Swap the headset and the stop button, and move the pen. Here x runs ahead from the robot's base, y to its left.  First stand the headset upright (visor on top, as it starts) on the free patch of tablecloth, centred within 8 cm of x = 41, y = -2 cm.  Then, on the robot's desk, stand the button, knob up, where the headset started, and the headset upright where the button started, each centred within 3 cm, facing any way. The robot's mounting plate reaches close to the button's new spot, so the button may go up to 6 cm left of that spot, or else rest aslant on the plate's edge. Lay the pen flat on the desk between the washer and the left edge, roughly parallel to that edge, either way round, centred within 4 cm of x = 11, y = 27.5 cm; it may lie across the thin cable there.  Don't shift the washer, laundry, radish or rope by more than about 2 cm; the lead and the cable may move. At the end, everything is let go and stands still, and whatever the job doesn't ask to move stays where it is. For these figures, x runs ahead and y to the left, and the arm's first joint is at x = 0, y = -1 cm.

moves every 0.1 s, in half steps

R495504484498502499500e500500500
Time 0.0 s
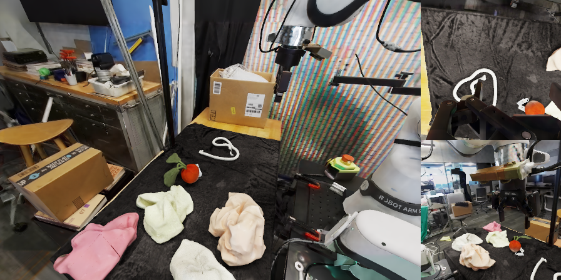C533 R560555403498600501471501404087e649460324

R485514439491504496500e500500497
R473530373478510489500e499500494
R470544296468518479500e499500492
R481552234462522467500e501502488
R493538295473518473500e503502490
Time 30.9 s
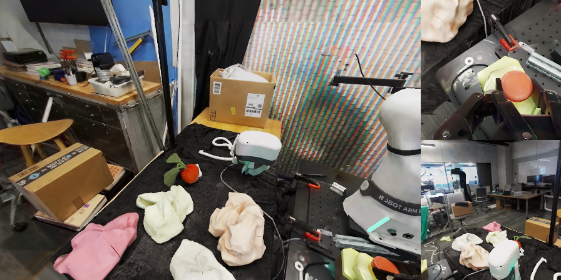C533 R590602290476579557592500539041e643459321

R514548488
R510542490
R508532489
R507530488
R502528487
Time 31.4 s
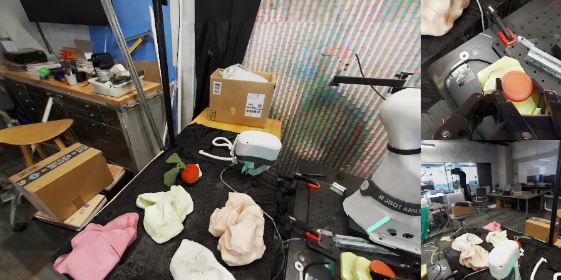C533 R592608290476579557592499540041e634458317

R501528486
R502528484
R505524484
R505518484
R503514482
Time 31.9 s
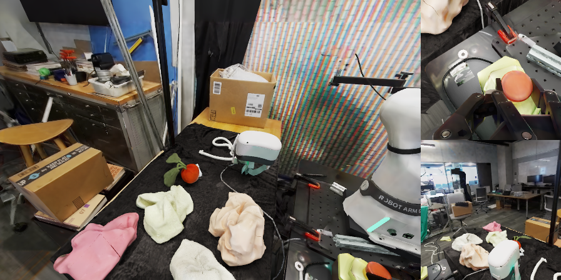C533 R592611290476579557592499540041e629458315

R500510483
R500508483
R499508484
R501508486
R503508490
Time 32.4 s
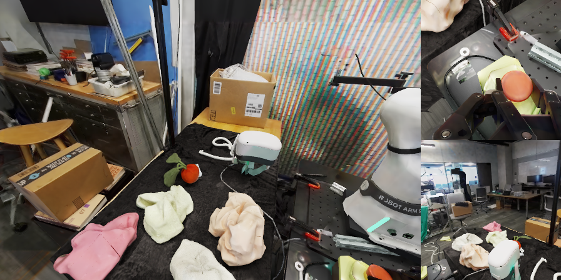C533 R592611289475579556592500540041e628459314

R502506494
R502506497
R501504498
R502504501
R502504501
R502504501
R502504501
R502504501
R502504501
R503504502
R502504504
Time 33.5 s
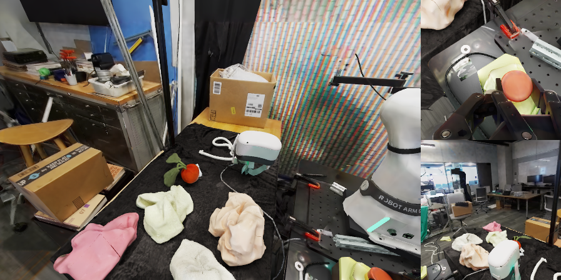C533 R592611288475580555592500540041e627459314

R502498504500500500522
R500492503500500500522
R500464503500500500522
R498436503501500498516
R491400508502502501507
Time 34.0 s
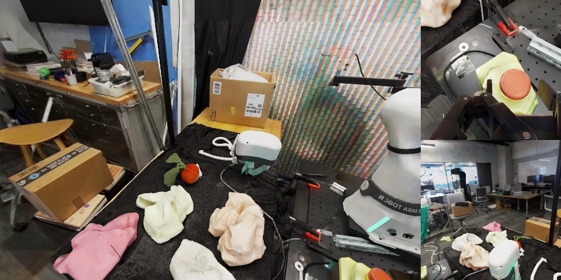C533 R593610287479581555592498538063e631459316

R482372514504504505500
R476382529502518507500
R473404543501532506500
R477436555500542500500
R482460561501550496500
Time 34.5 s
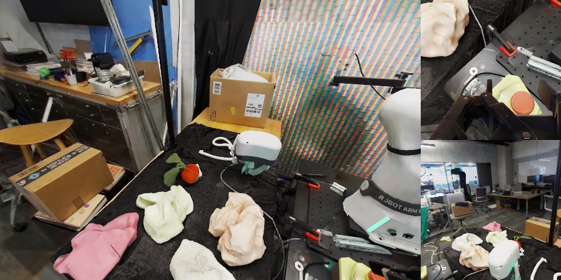C533 R585595292483580558597503524063e648459324

R486476562500554493500
R487482560500556493500
R491482556500558493500
R493482550500560493500
R494484545500560493500
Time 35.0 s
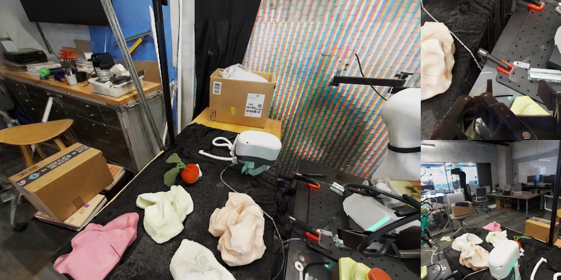C533 R579593303500580560600503496063e645459323

R493484542500560493500
R495486541499560492500
R493486540499560492500
R492484541499560492500
R490484540499558492500
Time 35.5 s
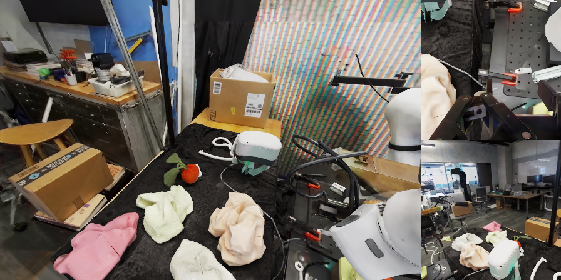C533 R573592314522581555591503458063e637458321

R492484541499558492500
R495484541500558493500
R505484551499558494500
R513484560499558494500
R527486567496554495500
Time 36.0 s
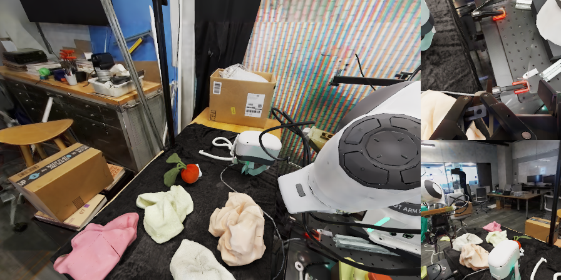C533 R570592326539581544571503430063e630457322

R539486571495552496500
R544488558495542496500
R556488559496536499500
R562488561496532502500
R567488567496532505500
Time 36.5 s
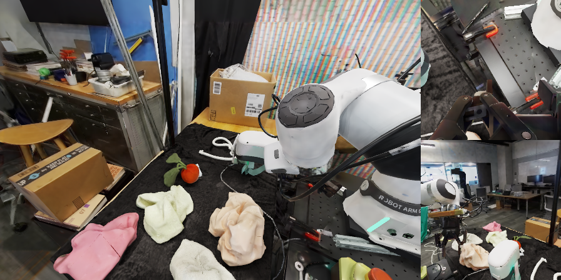C533 R575592340550581531551502414063e630457325

R556486549496524505500
R555490551496520505500
R554492558495518506500
R559496569494518508500
R549496551492514507500
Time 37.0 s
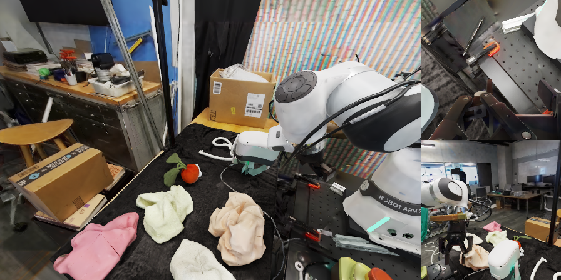C533 R582592351553582524537503407063e636457324

R551496553492514507500
R551496555494514508500
R556498566494518508500
R547498547492514507500
R549502549492514507500
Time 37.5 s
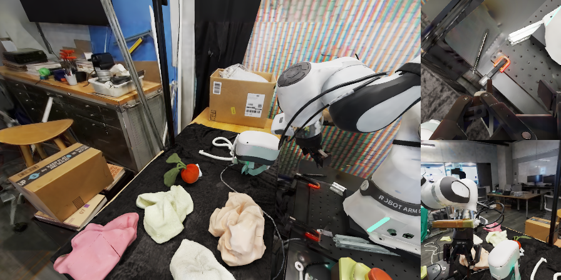C533 R590593364553583516524503403063e640458324

R550508550493514510500
R556512559493518510500
R545510541493512510500
R545520536493512510500
R545530536493512510500
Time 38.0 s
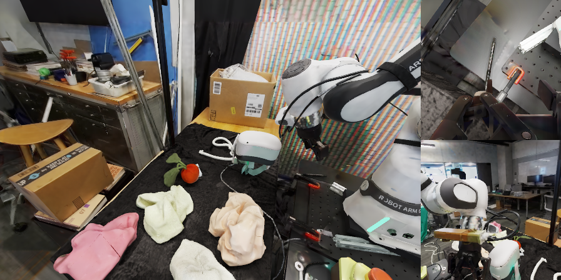C533 R598595376551585509512503401063e640458324

R553542542493514510500
R544536528492512507500
R542548521491510508500
R536554515491508508500
R536560515493508510500
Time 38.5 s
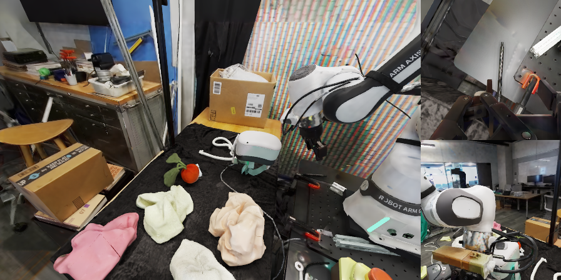C533 R606603384547588504503503400063e636457328

R534556511492508507500
R525540503494504505500
R518534499495504504500
R514530498
R514526498498502503500
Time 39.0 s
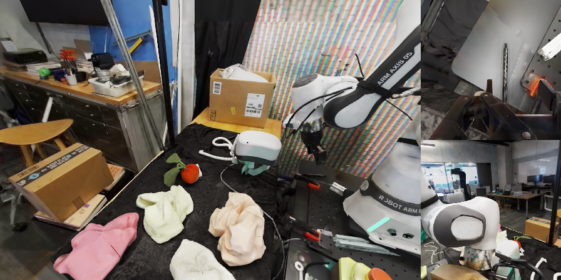C533 R610611386545589501500501400063e630457335

R512524497
R512522497498504503500
R511520496
R511518496
R511516496499504504500
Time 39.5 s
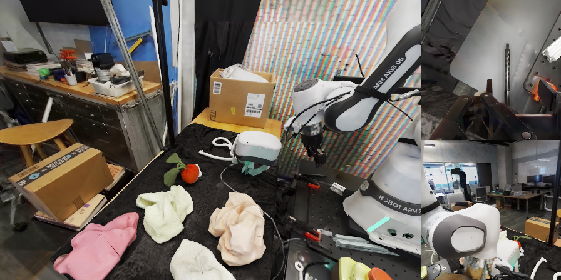C533 R612615387544590500499500400063e627457339

R508512496
R506506495
R505502494
R503500492
R502498494
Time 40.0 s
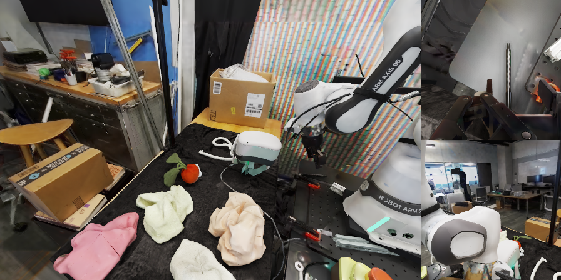C533 R613616387543590499498500400063e626457341

R502498494
R502498494
R500498493
R499496494
R496496495
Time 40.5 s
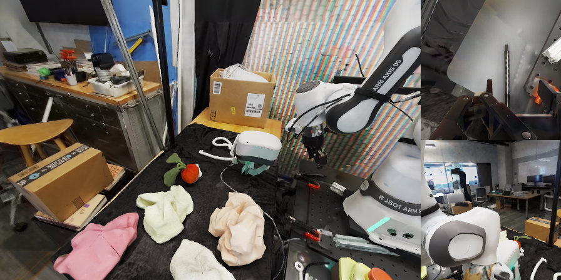C533 R613617387542591498497500400063e626457341

R497494498
R496494499
R498496499
hold
hold
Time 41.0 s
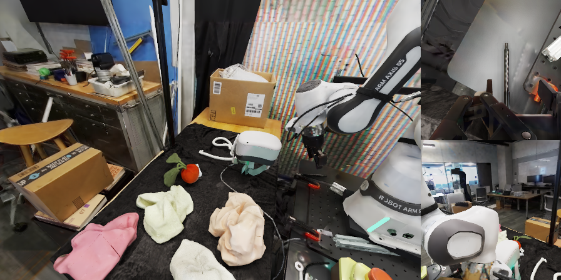C533 R613616387542591499497500400063e627457340

hold
hold
hold
R516518502500500497471
R532536501500498497471
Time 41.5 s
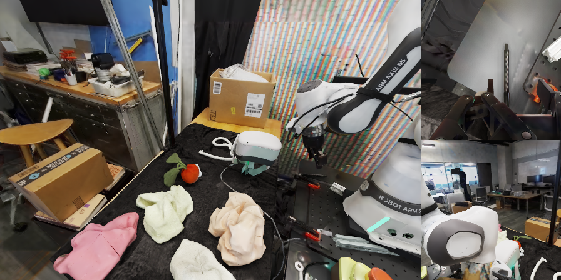C533 R613616387542591500498501400055e627457340

R542554501500500497473
R543566499497502500484
R537566497497504500493
R528562499
R519556502
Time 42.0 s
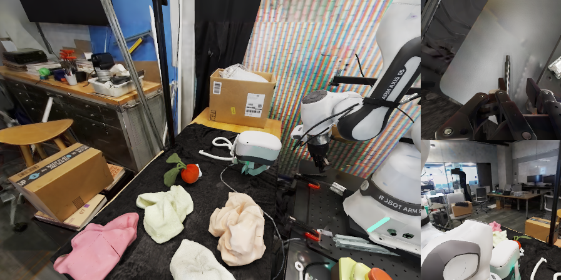C533 R620624385543590501500501400033e623459349

R511550508
R507544510
R504540511
R504538511
R504538508
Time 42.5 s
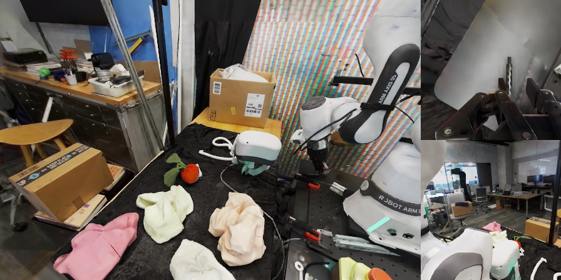C533 R622629386543590501500501400033e618461357

R504538508
R502534507
R502528507
R501524506
R500520507
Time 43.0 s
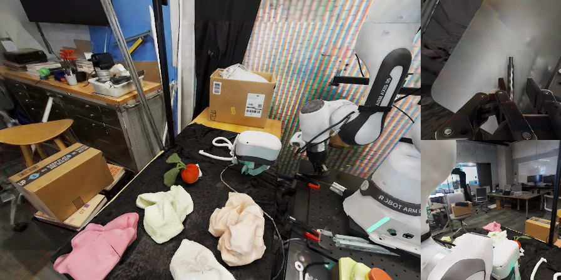C533 R622631386544590500500501400033e615463361

R498516506
R498516506
R499514504
R499514504
R500512503
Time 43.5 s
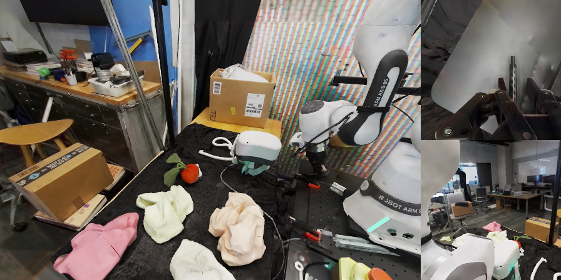C533 R622633386543590500498500400033e615464363

R499508502
hold
hold
R496496499
R498496499
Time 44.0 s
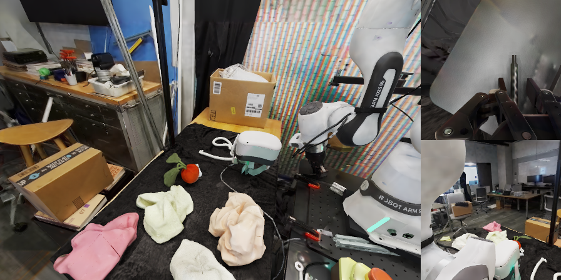C533 R622634387543590499498500400033e613465365

R500496500
R500496500
R500496500
R500496500
R500496500
R502496501
R502496501500500500466
R500496500500500500466
R501496498500500500469
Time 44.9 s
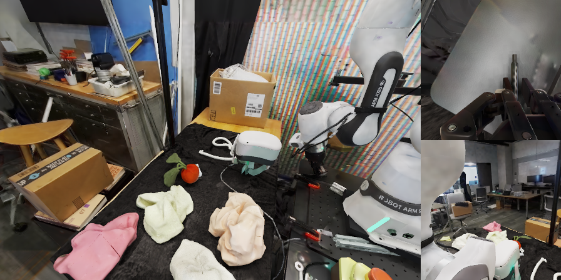C533 R622634387543591499498500400021e614465365

R501496498500500500479
R502498497500500500489
R504498495498500499491
R504498495498500499491
R504498495498500499491
R504498498
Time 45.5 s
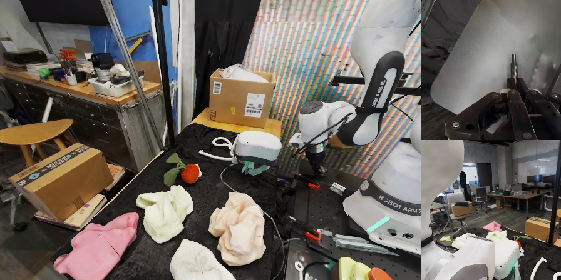C533 R622634387542591499498500400009e614465364

hold
hold
hold
hold
hold
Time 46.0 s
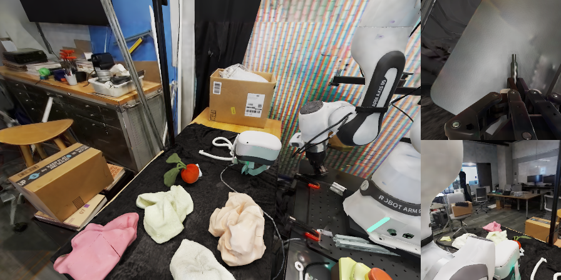C533 R622633387543590499498500400009e614465364

hold
hold
R499476512
R501450523
R490412527
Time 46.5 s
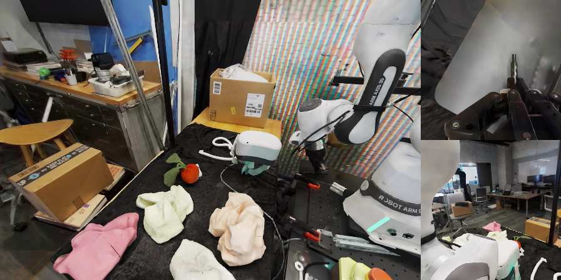C533 R623631388544590497497499400009e617463359

R479382525
R461364506505500504491
R450356487506502505491
R438384459506506505491
R431414439506510505491
